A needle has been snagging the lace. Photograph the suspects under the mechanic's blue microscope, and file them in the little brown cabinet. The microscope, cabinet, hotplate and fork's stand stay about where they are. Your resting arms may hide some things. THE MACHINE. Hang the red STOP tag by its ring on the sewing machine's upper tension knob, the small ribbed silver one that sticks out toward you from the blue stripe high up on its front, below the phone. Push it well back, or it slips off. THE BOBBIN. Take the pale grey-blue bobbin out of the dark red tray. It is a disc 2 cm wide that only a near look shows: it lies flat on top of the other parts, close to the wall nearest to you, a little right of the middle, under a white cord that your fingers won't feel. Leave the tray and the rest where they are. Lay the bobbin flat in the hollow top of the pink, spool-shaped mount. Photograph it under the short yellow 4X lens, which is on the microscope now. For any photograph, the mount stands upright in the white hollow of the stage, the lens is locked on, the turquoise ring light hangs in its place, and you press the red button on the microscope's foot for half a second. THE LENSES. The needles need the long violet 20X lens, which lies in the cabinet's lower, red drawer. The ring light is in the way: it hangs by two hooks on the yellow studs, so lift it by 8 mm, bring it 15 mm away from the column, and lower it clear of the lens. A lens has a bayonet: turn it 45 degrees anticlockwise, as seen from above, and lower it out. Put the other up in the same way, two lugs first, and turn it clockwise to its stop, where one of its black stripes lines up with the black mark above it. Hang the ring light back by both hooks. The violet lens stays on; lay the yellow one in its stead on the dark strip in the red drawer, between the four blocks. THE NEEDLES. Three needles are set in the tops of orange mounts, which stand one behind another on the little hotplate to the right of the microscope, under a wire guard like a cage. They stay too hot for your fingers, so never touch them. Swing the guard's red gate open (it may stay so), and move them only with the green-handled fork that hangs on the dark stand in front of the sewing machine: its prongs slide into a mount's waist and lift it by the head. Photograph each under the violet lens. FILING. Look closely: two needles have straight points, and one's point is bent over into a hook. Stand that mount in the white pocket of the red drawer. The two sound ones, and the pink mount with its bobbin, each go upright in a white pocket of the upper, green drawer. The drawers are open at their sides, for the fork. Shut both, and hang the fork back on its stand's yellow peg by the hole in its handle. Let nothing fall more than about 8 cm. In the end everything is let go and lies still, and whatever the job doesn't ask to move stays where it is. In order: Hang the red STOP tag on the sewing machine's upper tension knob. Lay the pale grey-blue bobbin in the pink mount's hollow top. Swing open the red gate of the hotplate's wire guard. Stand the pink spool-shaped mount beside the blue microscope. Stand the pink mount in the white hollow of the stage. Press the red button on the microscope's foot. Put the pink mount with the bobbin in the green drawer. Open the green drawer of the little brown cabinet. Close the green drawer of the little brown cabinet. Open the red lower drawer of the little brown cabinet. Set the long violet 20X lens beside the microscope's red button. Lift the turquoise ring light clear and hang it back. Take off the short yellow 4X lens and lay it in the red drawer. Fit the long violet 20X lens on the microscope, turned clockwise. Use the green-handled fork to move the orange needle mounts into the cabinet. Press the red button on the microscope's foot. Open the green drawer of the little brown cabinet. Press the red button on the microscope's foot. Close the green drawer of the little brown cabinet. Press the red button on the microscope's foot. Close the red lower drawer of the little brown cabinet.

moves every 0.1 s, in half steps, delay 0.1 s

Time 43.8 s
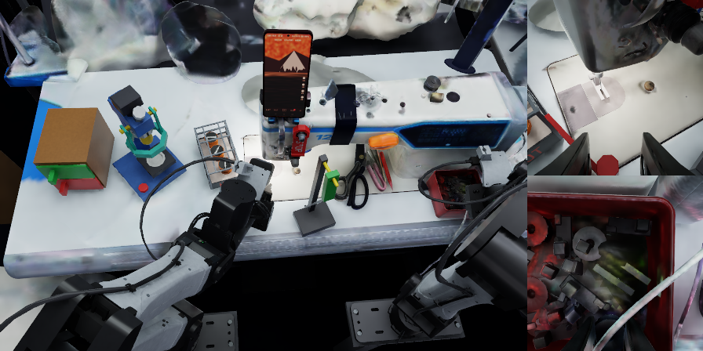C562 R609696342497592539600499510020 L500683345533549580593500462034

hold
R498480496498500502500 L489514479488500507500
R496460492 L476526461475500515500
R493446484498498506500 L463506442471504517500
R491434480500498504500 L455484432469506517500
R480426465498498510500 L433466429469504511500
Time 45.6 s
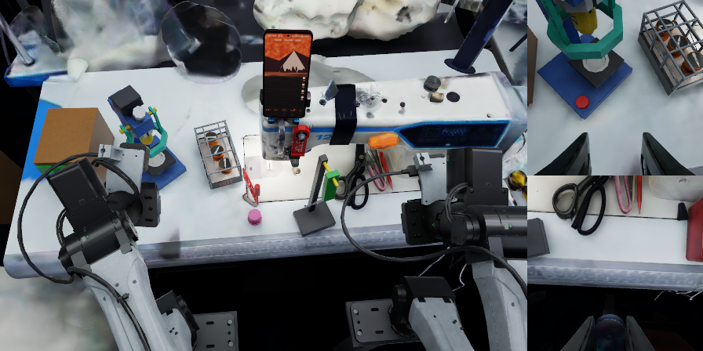C562 R564663320494589545599498516020 L448663333504569572600501494034

R464460500520532505500 L508502492496506498500
R448456507526528509500 L506500492
R431452515529524515500 L506500492
R395450517533516522500 L504502492
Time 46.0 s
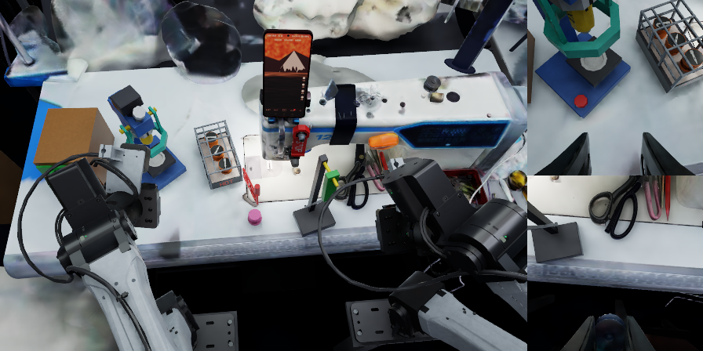C562 R552659317491587549598499519020 L448663333505570572600501492034

R367446516537510528500 L504502494
R331458514534502534500
R307468513532498538500
R314504531515510531500
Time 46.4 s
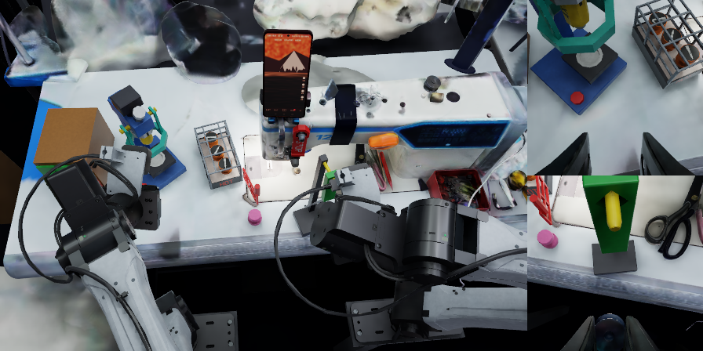C562 R526658315482580557596502529020 L449664332507571570600500491034

R324530548497518524500
R360556573479536515500
R390574587465546510500
R420570590468548508500
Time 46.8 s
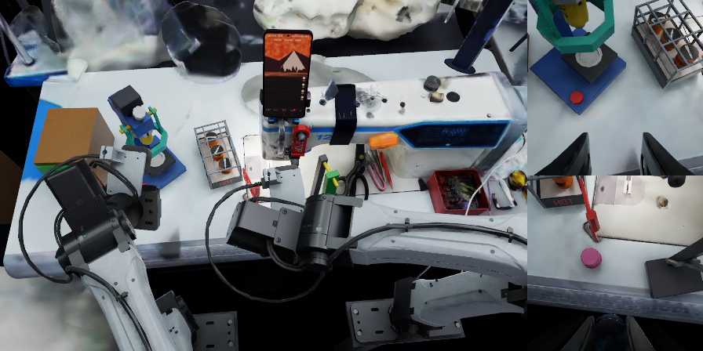C562 R506669321489584553598501518020 L449664332507571571600500491034

R436568583474542507500
R451570560484530505500
R460576544490520504500
R479566523494512502500
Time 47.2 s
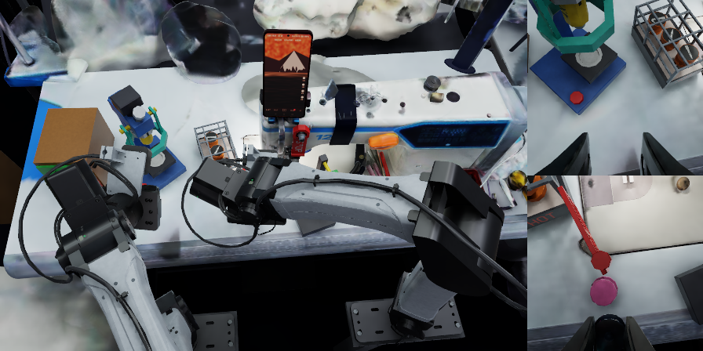C562 R498683333502591541600500496020 L449664332507571571600500491034

R493552514498506500500
R500526510
R504514510
R504506510
